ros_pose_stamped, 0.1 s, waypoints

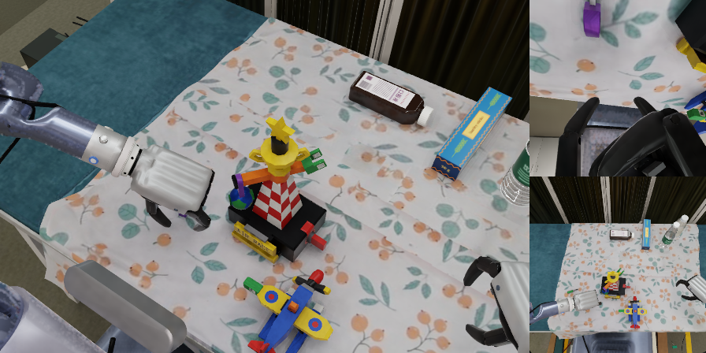R 369 -318 170, -9 64 -77, 84 46 28, 46, tips -37 61 130, -37 127 137, -33 84 80, -50 84 71, -68 90 65. L 301 105 58, -45 -23 -86, 37 -93 6, 38, tips 46 61 130, 50 120 136, 39 83 79, 54 84 68, 70 91 59. Camera 9 -247 822, 48 32 -82, 55 -83 0
right_pose: {position: {x: 0.3691, y: -0.3184, z: 0.1701}, orientation: {x: -0.439, y: -0.831, z: -0.277, w: 0.201}}
right_gripper: {position: 0.0464}
right_thumb: {thumb_x: -0.0366, thumb_y: 0.0609, thumb_z: 0.1298}
right_index: {index_x: -0.0367, index_y: 0.1273, index_z: 0.1369}
right_middle: {middle_x: -0.0332, middle_y: 0.0838, middle_z: 0.0795}
right_ring: {ring_x: -0.0497, ring_y: 0.0842, ring_z: 0.0713}
right_little: {little_x: -0.0677, little_y: 0.0897, little_z: 0.0645}
left_pose: {position: {x: 0.3012, y: 0.1049, z: 0.0581}, orientation: {x: 0.949, y: 0.174, z: -0.251, w: 0.075}}
left_gripper: {position: 0.0383}
left_thumb: {thumb_x: 0.0465, thumb_y: 0.0606, thumb_z: 0.1299}
left_index: {index_x: 0.0502, index_y: 0.1203, index_z: 0.1365}
left_middle: {middle_x: 0.0392, middle_y: 0.0831, middle_z: 0.0795}
left_ring: {ring_x: 0.0539, ring_y: 0.0845, ring_z: 0.0684}
left_little: {little_x: 0.0699, little_y: 0.0913, little_z: 0.0589}

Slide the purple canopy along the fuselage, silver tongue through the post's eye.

right_pose: {position: {x: 0.3690, y: -0.3182, z: 0.1703}, orientation: {x: -0.440, y: -0.830, z: -0.277, w: 0.203}}
right_gripper: {position: 0.0531}
right_thumb: {thumb_x: -0.0366, thumb_y: 0.0614, thumb_z: 0.1297}
right_index: {index_x: -0.0366, index_y: 0.1261, index_z: 0.1367}
right_ring: {ring_x: -0.0498, ring_y: 0.0842, ring_z: 0.0713}
left_pose: {position: {x: 0.3377, y: 0.1280, z: 0.0458}, orientation: {x: 0.956, y: 0.138, z: -0.252, w: 0.053}}
left_gripper: {position: 0.0357}
left_thumb: {thumb_x: 0.0464, thumb_y: 0.0614, thumb_z: 0.1298}
left_index: {index_x: 0.0502, index_y: 0.1196, index_z: 0.1363}
left_middle: {middle_x: 0.0393, middle_y: 0.0831, middle_z: 0.0796}
